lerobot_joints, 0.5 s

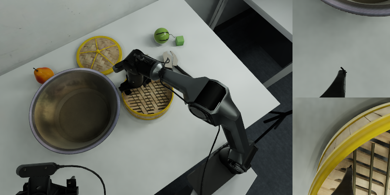R joints 18 130 -107 0 71 21, 431 -141 47, 1 0 -100, 0 -100 0, 66. L joints -14 65 -53 0 60 15, 248 233 185, 34 -9 -94, -48 -87 -9, 77. Camera 144 1 783, 29 -20 -94, -54 -84 1
{"right_j1.pos": 18.5, "right_j2.pos": 129.6, "right_j3.pos": -106.9, "right_j4.pos": 0.1, "right_j5.pos": 70.9, "right_j6.pos": 20.5, "right_grip.pos": 66, "left_j1.pos": -14.0, "left_j2.pos": 65.4, "left_j3.pos": -53.4, "left_j4.pos": -0.3, "left_j5.pos": 60.4, "left_j6.pos": 15.0, "left_grip.pos": 77}

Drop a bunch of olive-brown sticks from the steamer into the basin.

{"right_j1.pos": 18.7, "right_j2.pos": 129.8, "right_j3.pos": -106.6, "right_j4.pos": 0.9, "right_j5.pos": 70.6, "right_j6.pos": 20.3, "right_grip.pos": 66, "left_j1.pos": -13.8, "left_j2.pos": 65.6, "left_j3.pos": -52.8, "left_j4.pos": -0.5, "left_j5.pos": 59.7, "left_j6.pos": 15.4, "left_grip.pos": 79}
